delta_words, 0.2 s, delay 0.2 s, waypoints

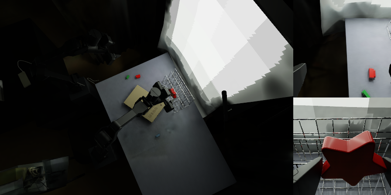R 149 1028 307, 81 43 40, 45 0 -89, 59. L -185 913 545, 70 64 32, 41 0 -91, 86. Camera 1193, -1 96 27, 100 1 0

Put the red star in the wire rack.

R right 11 away 7 tipright 1 close 40 L up 1 tipaway 0
